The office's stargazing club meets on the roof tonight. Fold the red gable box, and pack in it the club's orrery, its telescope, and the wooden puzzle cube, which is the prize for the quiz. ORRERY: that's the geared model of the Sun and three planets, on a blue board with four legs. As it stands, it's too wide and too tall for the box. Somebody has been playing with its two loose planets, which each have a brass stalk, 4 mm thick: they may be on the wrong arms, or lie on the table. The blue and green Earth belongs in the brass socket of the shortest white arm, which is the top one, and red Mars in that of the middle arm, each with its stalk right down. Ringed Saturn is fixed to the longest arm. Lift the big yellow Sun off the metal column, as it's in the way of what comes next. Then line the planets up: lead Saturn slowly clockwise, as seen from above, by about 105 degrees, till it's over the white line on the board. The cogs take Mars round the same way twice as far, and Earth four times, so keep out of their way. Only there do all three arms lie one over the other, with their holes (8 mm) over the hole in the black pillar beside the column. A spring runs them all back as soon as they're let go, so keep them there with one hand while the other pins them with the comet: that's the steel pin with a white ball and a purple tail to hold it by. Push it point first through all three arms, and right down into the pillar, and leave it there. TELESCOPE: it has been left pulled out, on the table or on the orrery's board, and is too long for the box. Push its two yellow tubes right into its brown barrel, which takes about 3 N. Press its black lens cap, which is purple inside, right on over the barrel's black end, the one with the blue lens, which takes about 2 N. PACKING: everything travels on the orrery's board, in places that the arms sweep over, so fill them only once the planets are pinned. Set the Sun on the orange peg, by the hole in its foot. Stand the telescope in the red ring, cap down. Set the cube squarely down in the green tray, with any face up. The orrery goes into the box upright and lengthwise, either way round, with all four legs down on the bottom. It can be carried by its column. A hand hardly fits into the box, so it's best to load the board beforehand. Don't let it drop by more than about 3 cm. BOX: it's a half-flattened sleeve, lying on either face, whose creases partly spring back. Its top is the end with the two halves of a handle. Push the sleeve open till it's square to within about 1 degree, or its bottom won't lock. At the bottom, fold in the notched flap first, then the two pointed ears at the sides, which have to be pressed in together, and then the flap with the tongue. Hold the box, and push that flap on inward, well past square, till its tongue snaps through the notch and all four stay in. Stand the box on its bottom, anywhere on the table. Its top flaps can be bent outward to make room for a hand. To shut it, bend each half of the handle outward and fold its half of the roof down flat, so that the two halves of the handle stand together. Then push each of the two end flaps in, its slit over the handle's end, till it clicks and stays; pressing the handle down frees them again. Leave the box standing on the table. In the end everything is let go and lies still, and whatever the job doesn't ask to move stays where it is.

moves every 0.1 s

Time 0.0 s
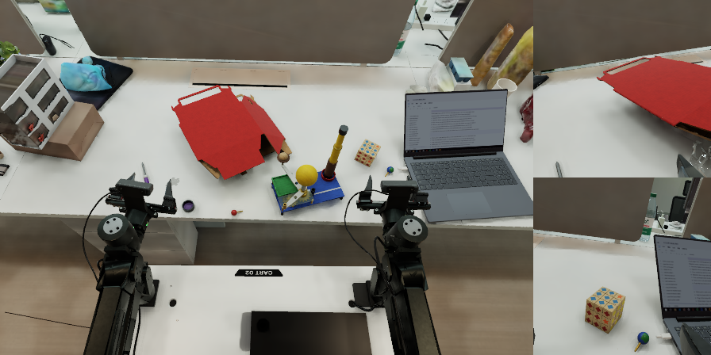C559 R580677360511503599598484489090 L427681361511505599598513489090

L511490498495506503500
L521479496490512506500
L535476494485520509460
L544484492481525512460
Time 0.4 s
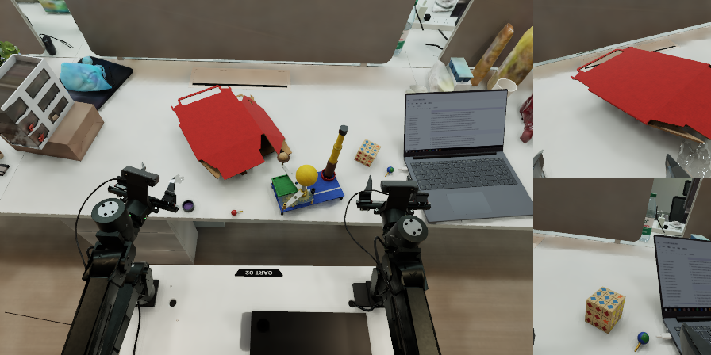C559 R580677360511503599598484489090 L436674360526521594594517470066

L546503490480527513467
L543516490481526512486
L543530489481528511500
L545534489483530511500
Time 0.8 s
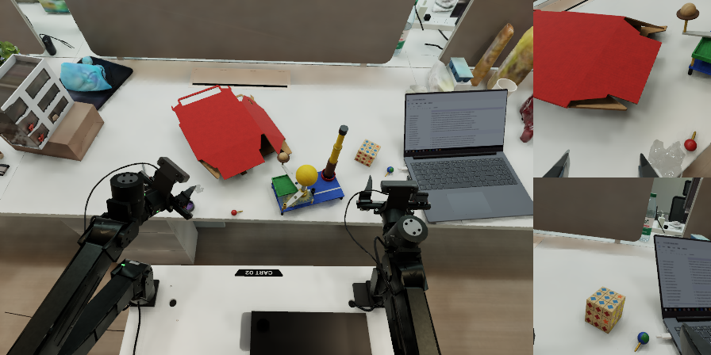C559 R580677360511503599598484489090 L453683357551551569574516434043

L543540489485529509500
L540543491487526507500
L536548493490523504500
L532554494492521503500
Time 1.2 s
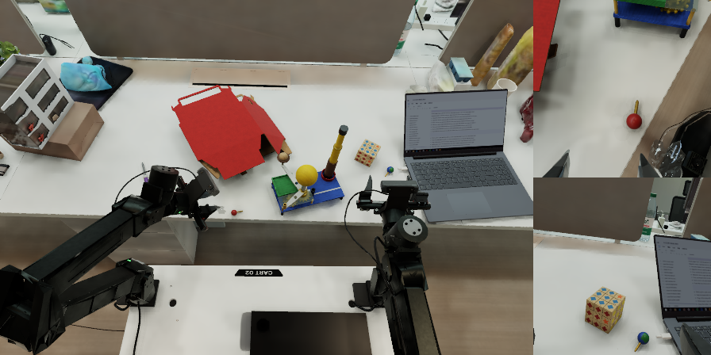C559 R580677360511503599598484489090 L467704353562569537547504412043

L526544496495517502500
L521533499497514500500
L513514501500508498500
L507502501502504498500
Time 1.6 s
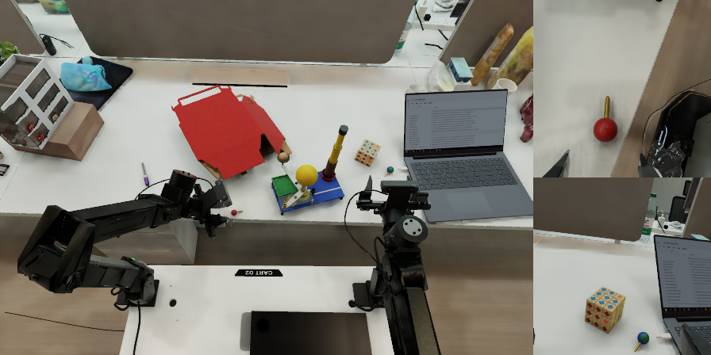C559 R580677360511503599598484489090 L473716352565572524535500406043

L504496501502502498500
L503497500
L502498499
L502498499
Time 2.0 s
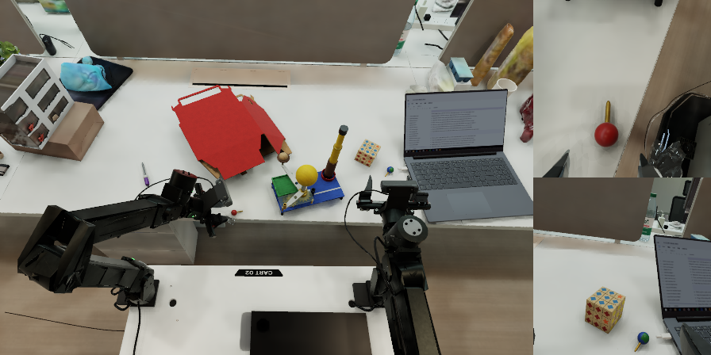C559 R580677360511503599598484489090 L473716352566572524534501406043

L502498500
hold
hold
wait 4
L504504502
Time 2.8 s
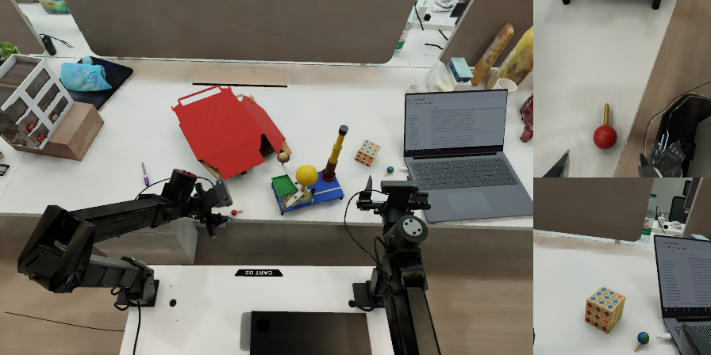C559 R580677360511503599598484489090 L474716352566571524533501406043

L507507503
L507507504
L505506505
L503504505
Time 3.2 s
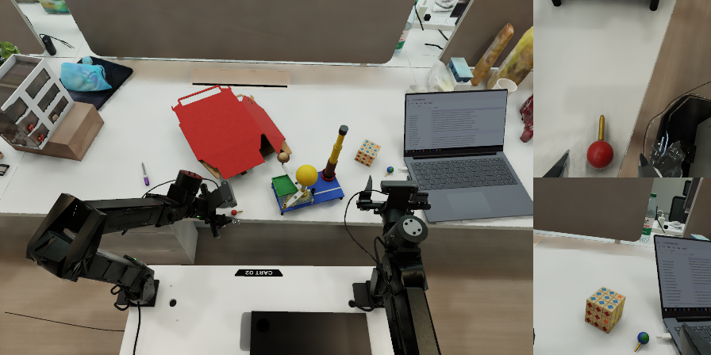C559 R580677360511503599598484489090 L477718353567571523532500405043

L502504504
L503505504
L504506504
L503505504
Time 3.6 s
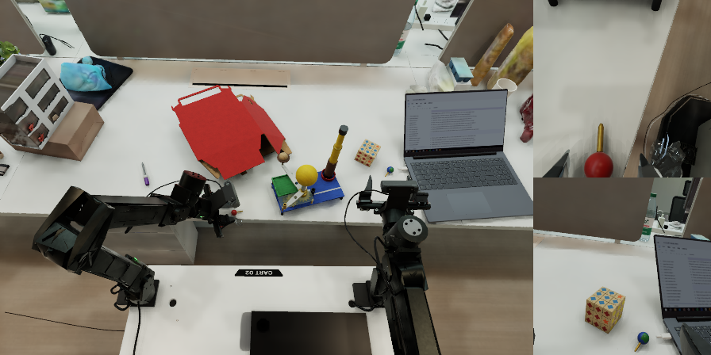C559 R580677360511503599598484489090 L478720353567571523532500405043

L501503504501498500470
L499501503500498501470
L498501502500498501483
L497502501499498501495
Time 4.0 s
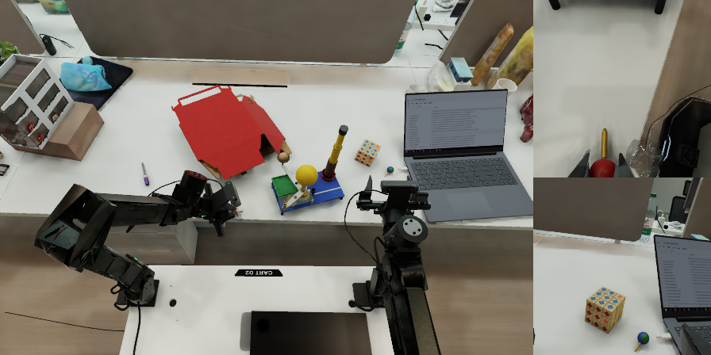C559 R580677360511503599598484489090 L479720354567570523532501405017

L498502501
L498502500
L498502500500499501506
L498502500
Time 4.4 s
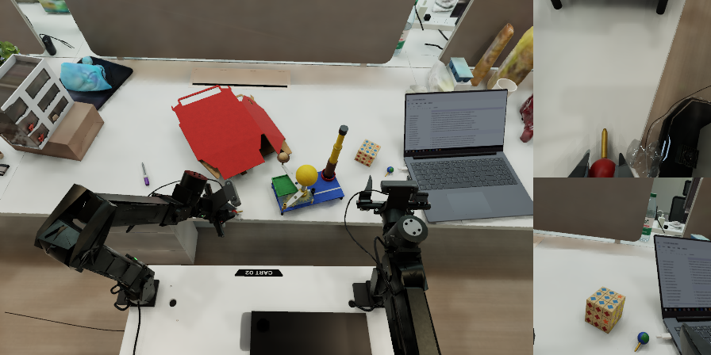C559 R580677360511503599598484489090 L479720354567570524533501405017

L498502500
L498501500
hold
hold
hold
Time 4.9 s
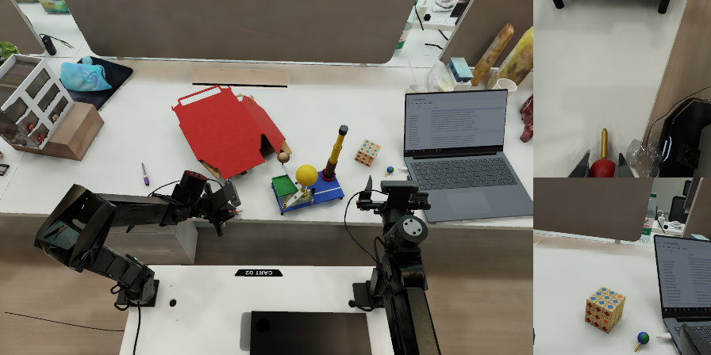C559 R580677360511503599598484489090 L479720354567570524533501406017

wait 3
R499498501498502504500 L500496499
R497496503496504509500 L500490499
R496490505493508518500 L505477499503505504500
R496488507491512524500 L512464500507510506500
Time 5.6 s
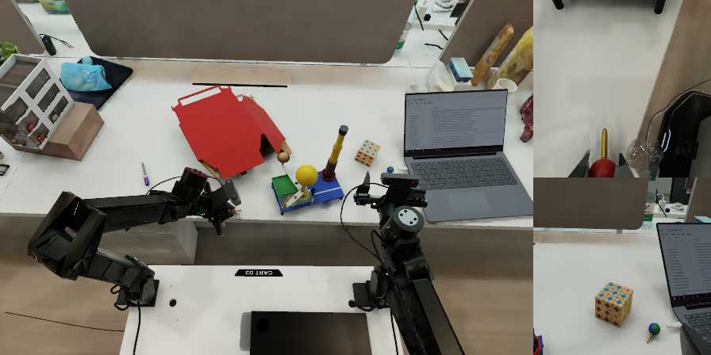C559 R577675362515513598599497485090 L479715354563574523531504405017

R496489508489515530500 L518458499511519512500
R496493508487516533500 L520459496513525518500
R495497507487516533466 L521463495515528521500
R494501506487515531466 L519469494515528522500
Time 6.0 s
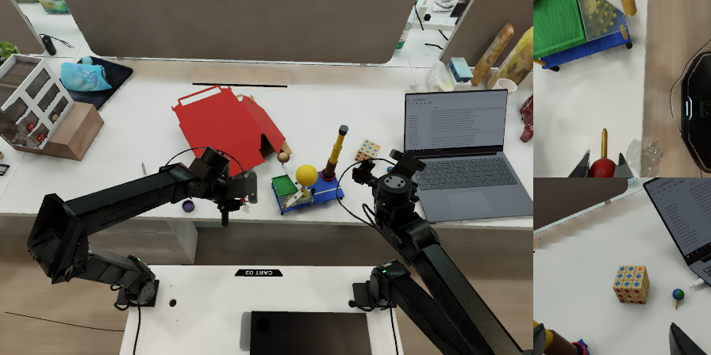C559 R575671366523537590589530466068 L487700353551584519498523403017

R493504506486515532480 L519475495515527522500
R492505506486515533500 L520477497516528521500
R489508506485515534500 L520480497516528521500
R489509506485515534500 L520481498516528521500
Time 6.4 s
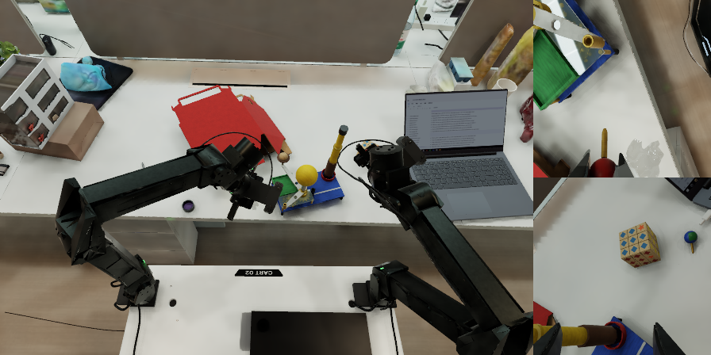C559 R571673370518561577563553443057 L494692352531593521456534417017

R489509505486514532500 L520483498515528521500
R489510504486514531500 L520485498515528521500
R488511505486514531500 L520488498515527521500
R487511505485514532500 L520490498516527521500
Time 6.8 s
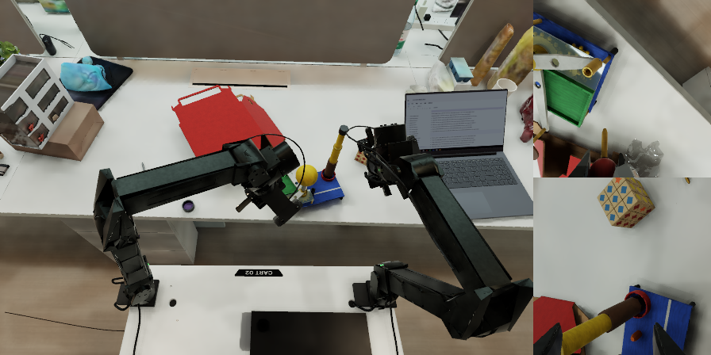C559 R567677373502578562527559424057 L502687351513594531422529445017

R487512505485514533500 L521495499516528521500
R486513505485513534500 L521498500515528521500
R486514505486513532500 L521504500515527521500
R486513505486512531500 L522507500515527520500
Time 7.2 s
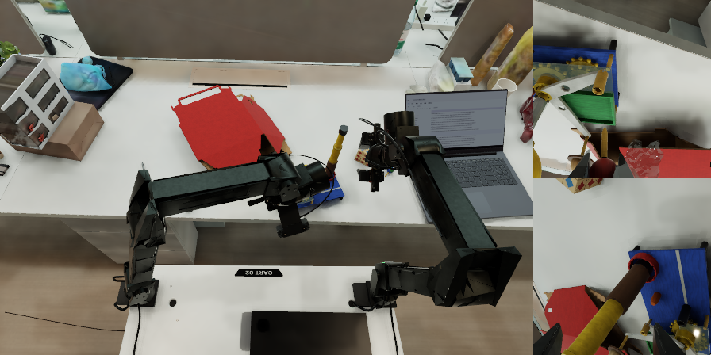C559 R563682376478585548490547412057 L510689351500589545402510481017

R486516506486513531500 L516511501511519513500
R485519506486513533500 L510513502506511507500
R486521507486513532500 L507507502503504501500
R485522507487513531500 L505502502
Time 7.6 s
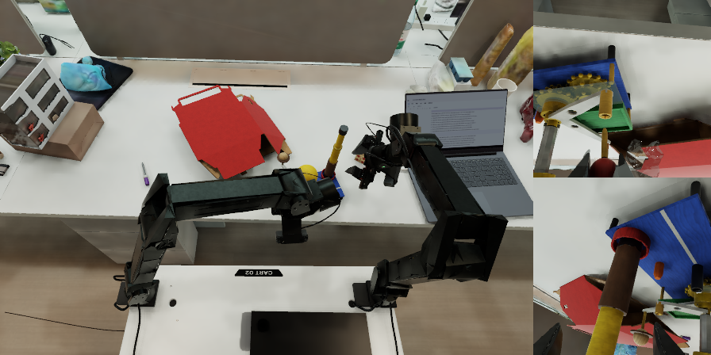C559 R559691379453579539460520411057 L513693350497586552400500495017

R487519506489511526500 L504498502
R489515505491509523500 L503498502
R493507503495505514500 L503498501
R496501500498501506500 L503498501
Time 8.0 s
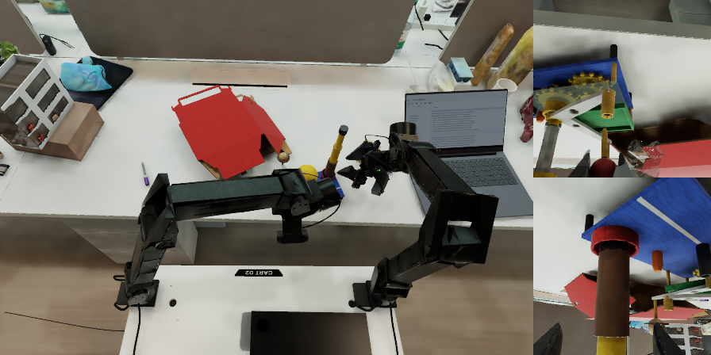C559 R556696380440571537448501414057 L513693351498585552400501495017

R498498499 L502498501
R498499498 L502498501
R498499498 L501498501
R498498498
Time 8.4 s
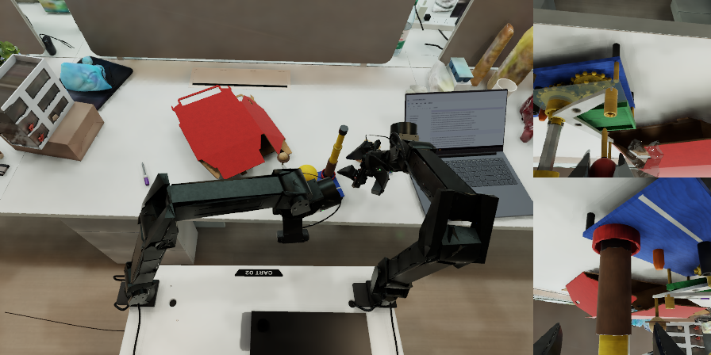C559 R556696381440570537448501414057 L513693351498585552400501495017

R498499498
R499499498
R499500499
hold
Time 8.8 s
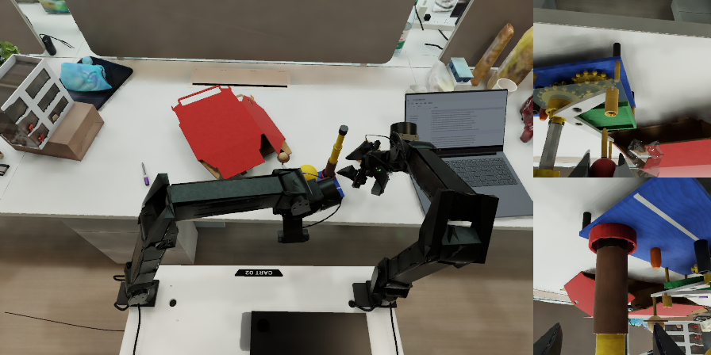C559 R555696380439570537448500414057 L514693351499585552400501495017

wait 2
L499502500
L497505500
L496505499
L498503499
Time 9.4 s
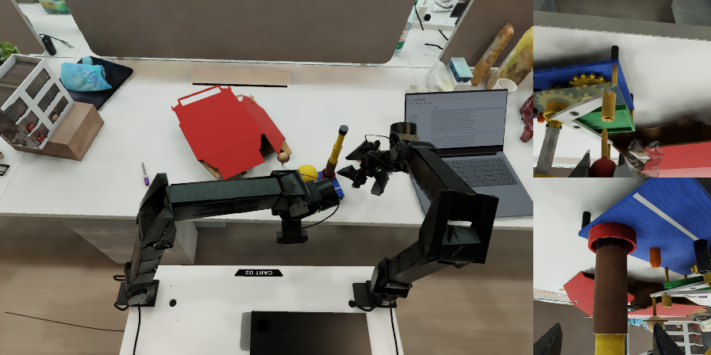C559 R555696380439570537449500414057 L513694351499585552400502495017

hold
hold
hold
hold
hold
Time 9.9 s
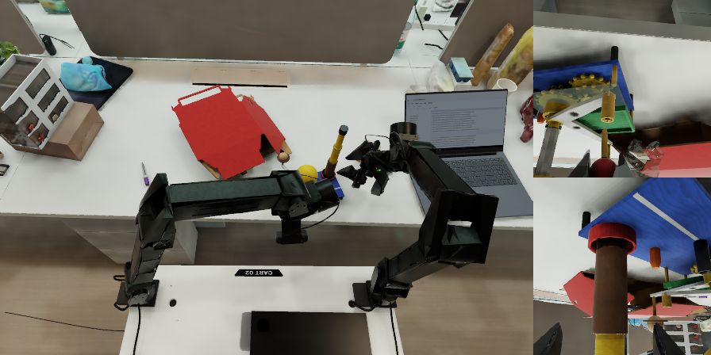C559 R555696380439570537449500414057 L513694351499585552400502495017

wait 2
L499503500
L499506500
L500507500
L500507500
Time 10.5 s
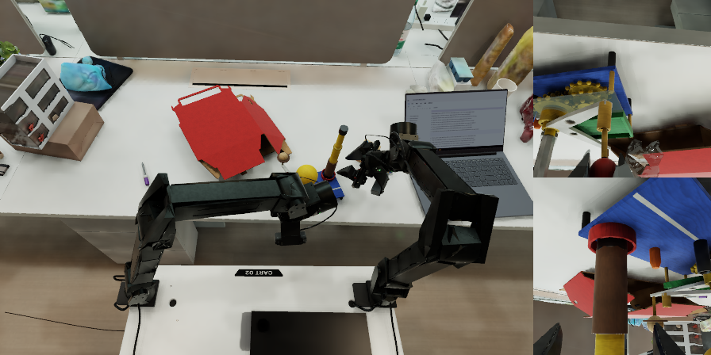C559 R555696380439570537449500414057 L512696350499585552400501495017

L501506500
L500506500
L500507500
L500505499
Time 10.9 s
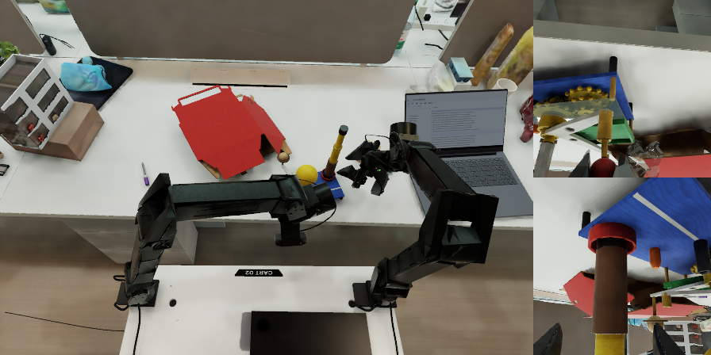C559 R555696380439570537449500414057 L513698351499585553400502495017

L500503499
L499503500
L499502500
L500502499
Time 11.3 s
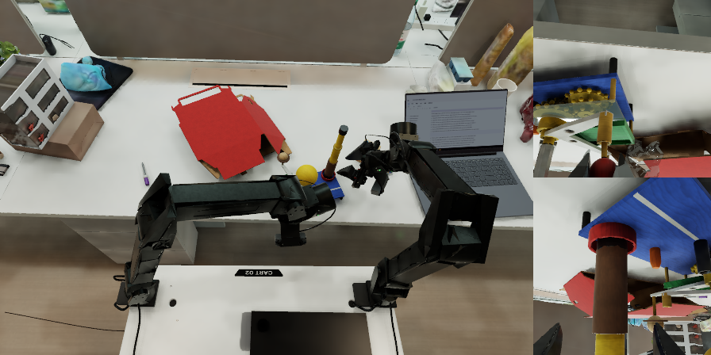C559 R555696380439570537449500414057 L513698351499585553400502495017

hold
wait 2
R495505503 L499501500500500501514
R490511507 L499501500500500501514
R488515509 L500498500500500500508
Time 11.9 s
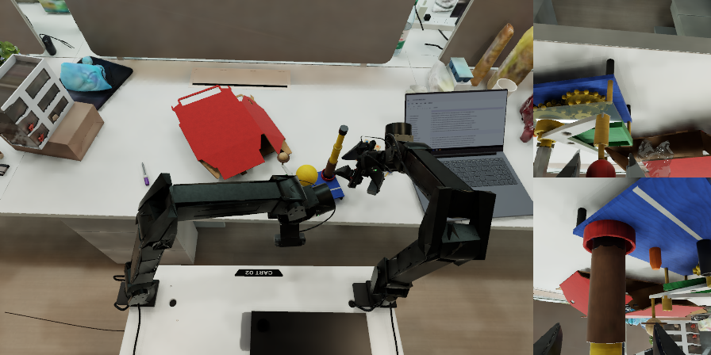C559 R552698381438569536450500414057 L512698350498585552400501495030

R490515508 L501495500
R493512507 L501495499
R497509505 L500492499
R500506504 L500490499
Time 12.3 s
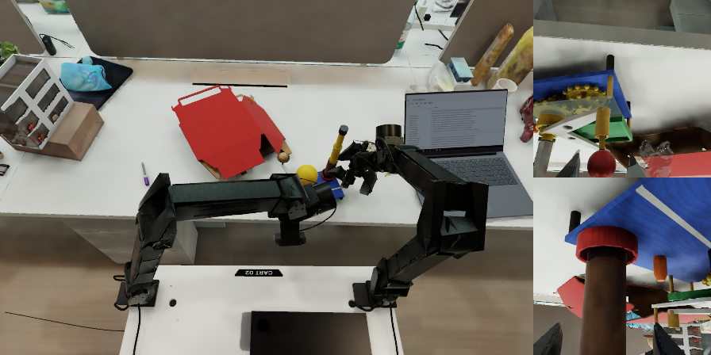C559 R549701383438569537449500414057 L512697351498585552400501495030

R500505502 L500490499
R500505501 L500490498
R500505501 L500489498
R501505502 L501489498
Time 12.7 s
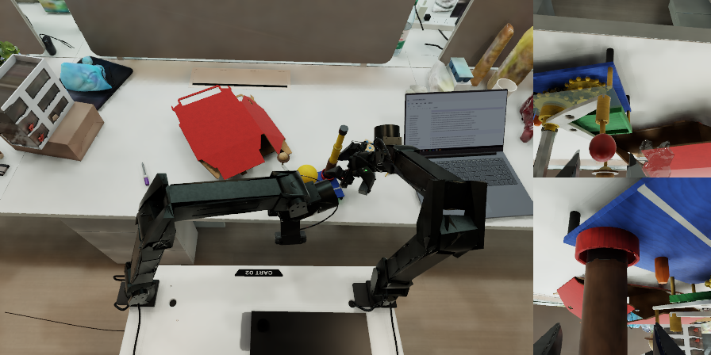C559 R549702384438569537449501414057 L512694350498585552400500495030

R501505501 L500490499
R501504501499501499460 L500494499
R501503501499501499460 L500496499
R502503501499501499474 L501496499
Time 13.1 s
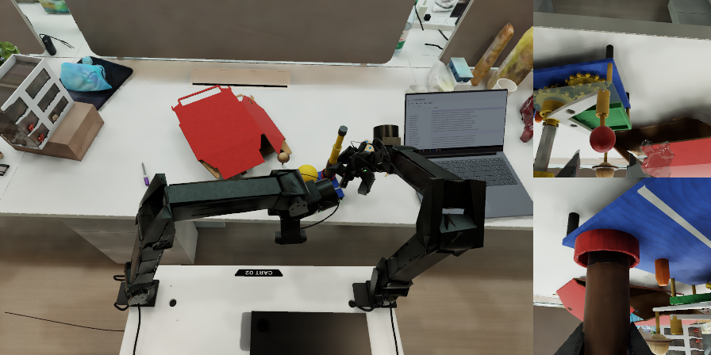C559 R548703384438569537449500414027 L512693350498585552400500495030

R502503501499501499490 L501496499
R502503500499501499490 L501496500
R502502500499501499490 L501497500
R502502500 L501497500
R502502500
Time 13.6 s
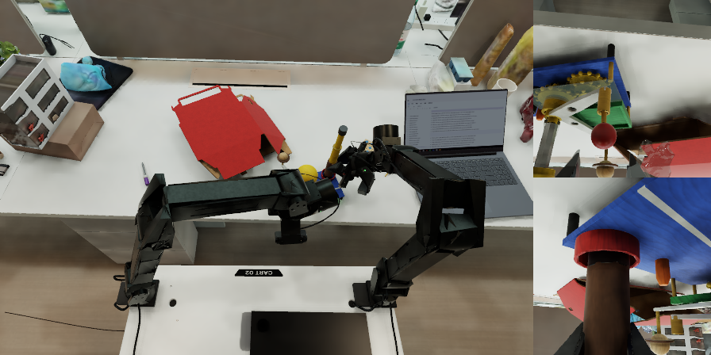C559 R548703384438569537449500414027 L512692350498585552400501495030

R502502500
R501502500
hold
R501502500
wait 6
R501495500 L492496500499496497500
R501488500 L484491501497492493500
R496473498 L467484501494483486516
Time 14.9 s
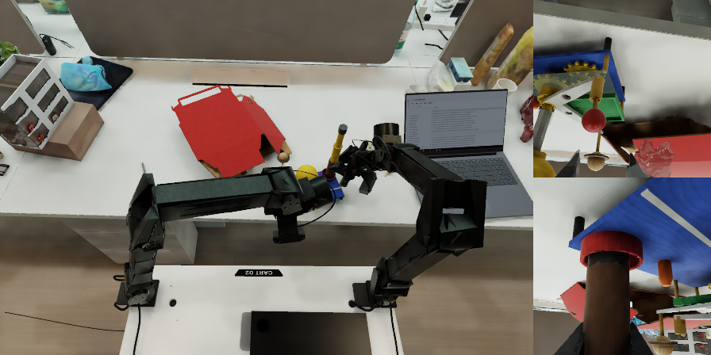C559 R549701384441572536448500415027 L508689350501586551401508488034

R490458497 L455480501491476481516
R476445494501496502490 L448479500490471477508
R464440490500494501490 L446483499489470476500
R454439486499493501490 L448488499488470476500
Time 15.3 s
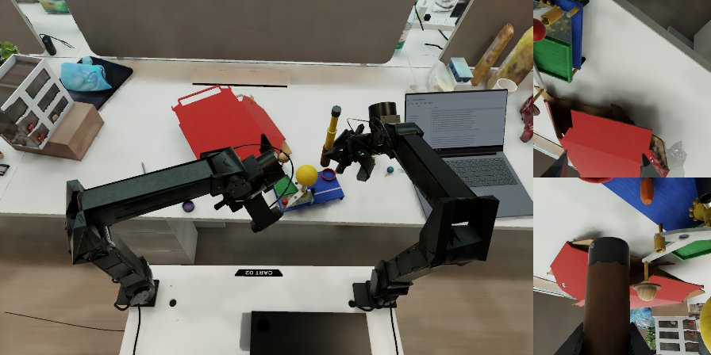C559 R540682383440572534452502412027 L487679350509589545419532452045

R451440485498494501490 L451491500489471476500
R448447483497493500490 L453495500489472476500
R447454483497493500490 L454496500489472476500
R443466482497493500490 L454498500489473476500
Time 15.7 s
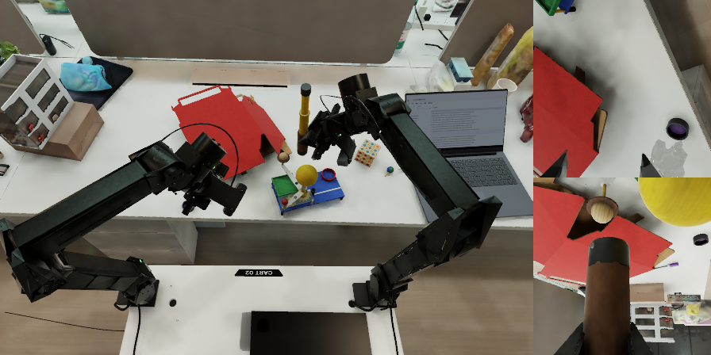C559 R520663378439574528461503408027 L466676351520589541456545422045

R439471482497493499490 L455499500489473476500
R435480482498492499490 L455500500490474476500
R435487481498491499490 L455501500490474476500
R435496482497491499490 L456503500490475475500
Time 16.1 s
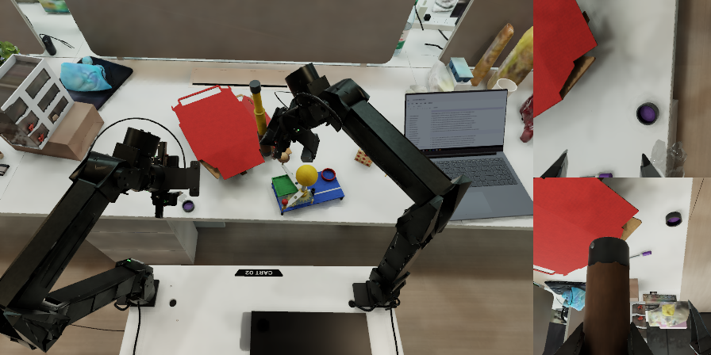C559 R495657372440577520472502404027 L445674352530585543505543410045

R435499482498492499490 L457505499489476475500
R436508482498492499490 L455508499490476474500
R437513482498492500490 L453510500491475472500
R441523484498492500490 L454513501492475472500
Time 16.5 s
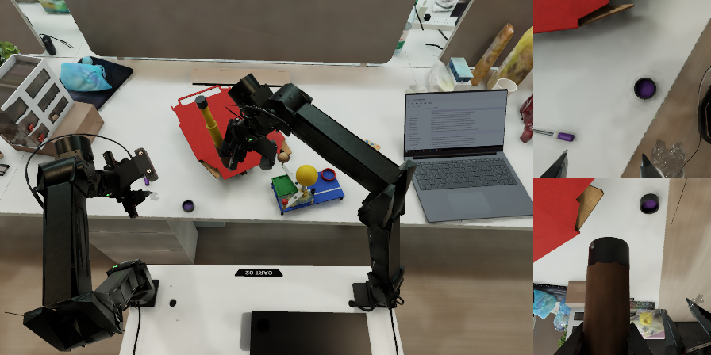C559 R470664366442581512482501402027 L424678352538580547552524418045

R444529485499492500490 L457515502493476473500
R446537487499493501490 L465514502495481477500
R447542488499493502490 L472512503497484481500
R452544490500493502490 L487506502500492488500
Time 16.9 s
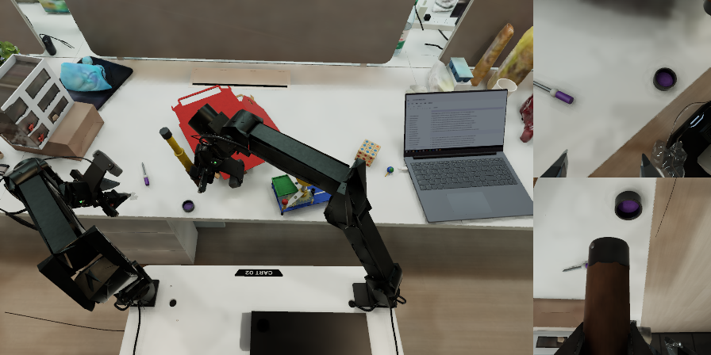C559 R451683361445583505491500400027 L409683352543574552575502434045

R456544491500494502490 L499501502501498493500
R466536493500495503490 L504498502502501496500
R474530494500496504490 L504498502502500496500
R485518497500497504490 L504498502502500496500
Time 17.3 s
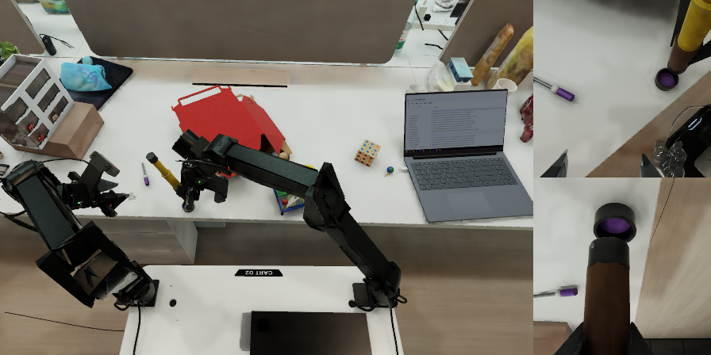C559 R441701359446584502495500400027 L408684352544573552576501435045

R491512498500498504490 L504498502502501496500
R494501498500498504490 L503499501
R494494498500499504490 L502499500
R495491498500499504490
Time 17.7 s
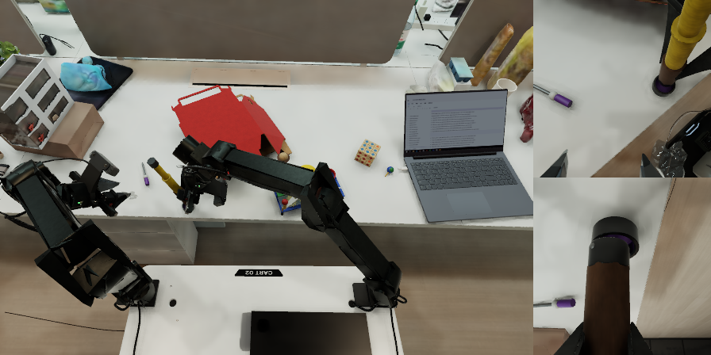C559 R440705360445584503496500400027 L409683353546571553576500435045

R496491497499498503490
R496491496499498503490
R496491496499498503490
R497493497
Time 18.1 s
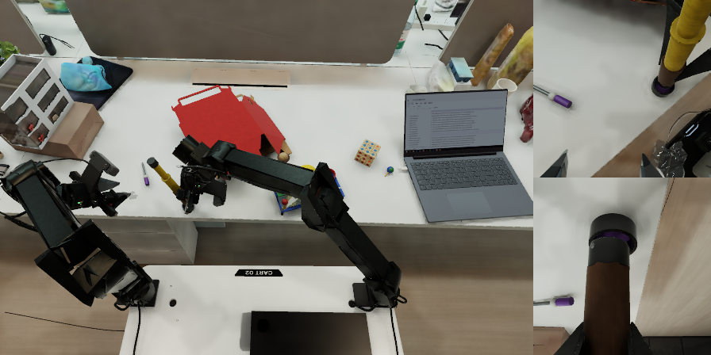C559 R439704359444583502496500400027 L409683353546571553576500435045

R498493498
R498494499
R499496499
R499498500
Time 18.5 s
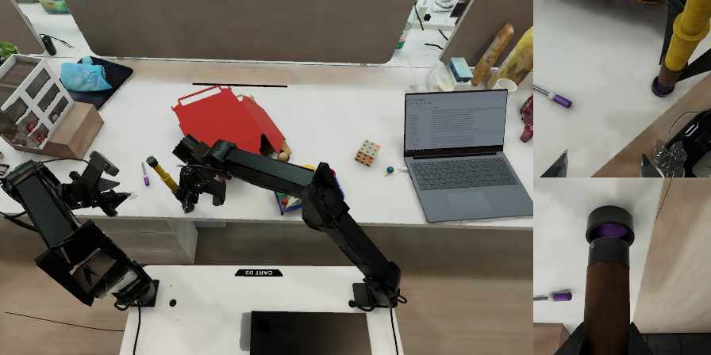C559 R439703359443582501497499400027 L409683353546571553576500435045

hold
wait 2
R500502500
R499505500
R499508500500500501490
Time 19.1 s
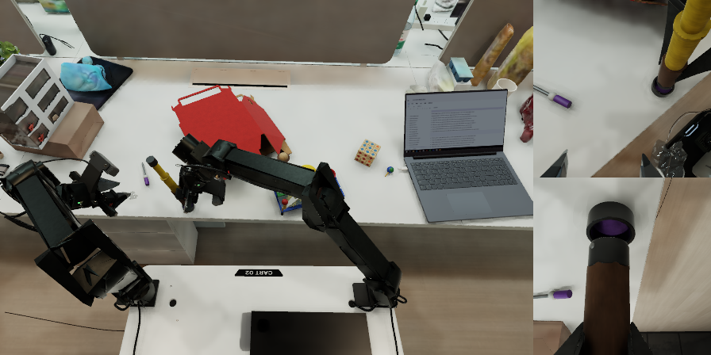C559 R439703359442582501497499400027 L409683353546571553576500435045

R500510499500500502490
R501508499
R501502501501500506490
R503502502501500509490
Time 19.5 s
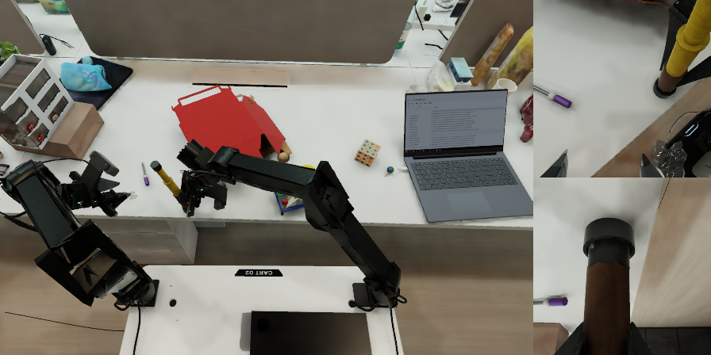C559 R440707358439579501498499400027 L409683353546571553576500435045

R503503503501501512490
R503502504501501513490
R501502503500501508490
R500504503500501504490
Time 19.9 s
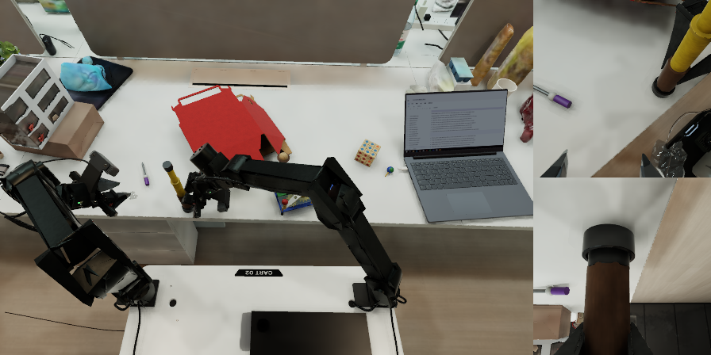C559 R440707358430571501498500400027 L409683353546571553576500435045

R501507502500501503490
R502507502
R502508502
R503510501
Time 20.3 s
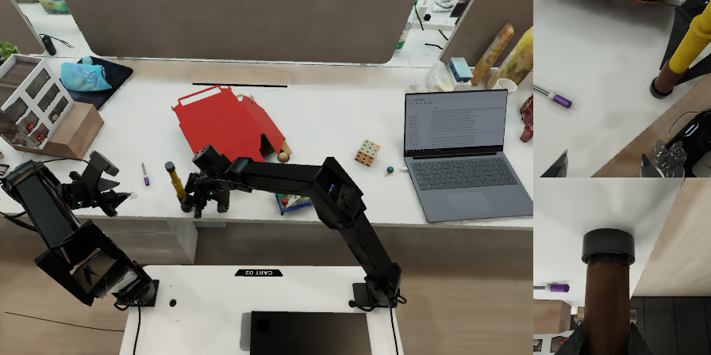C559 R440708358427568502498500400027 L409683353546571553576500435045

R503510501
R503510501
R504510501
R504510501
R504510501
R504510501
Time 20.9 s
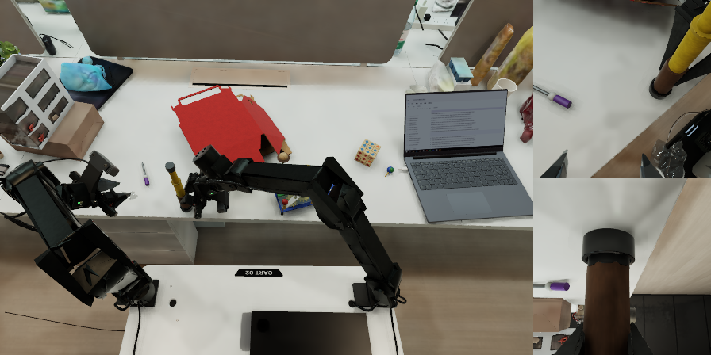C559 R440708358426568502498500400027 L409683353546571553576500435045

R504509501
R504509500
R503508500
R503508500
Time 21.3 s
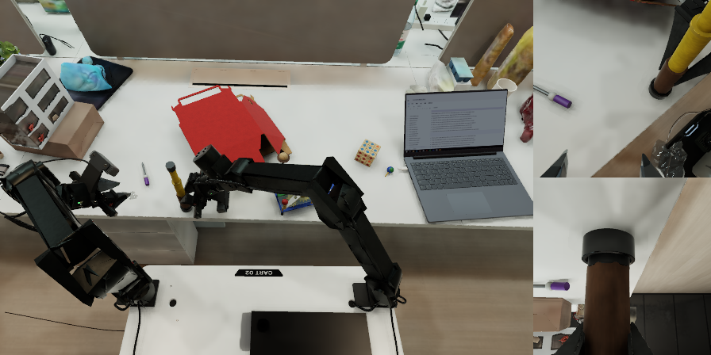C559 R440708359426567502498500400027 L409683353546571553576500435045

R504508500
R503506500499500498526
R503506500499500498526
R501500500500500499517
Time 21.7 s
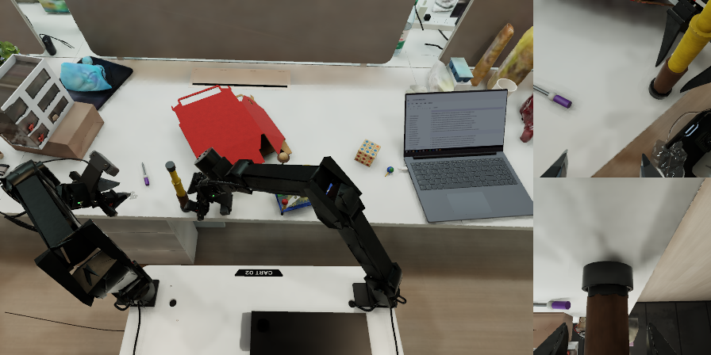C559 R442712358430571501497498400050 L409683353546571553576500435045

R496488501502500503500
R501481501502499503500
R506474500501499504500
R516464500501500503500
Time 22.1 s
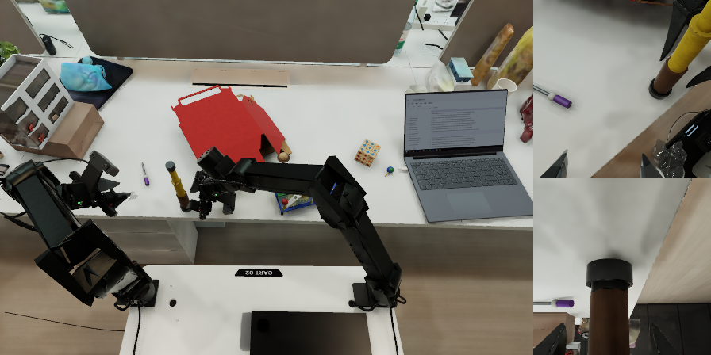C559 R445710359430572502495498400051 L409683353546571553576500435045

R524459500
R535451500500502500532
R543446501500504497532
R550447501499506495519 L510478502497499502500
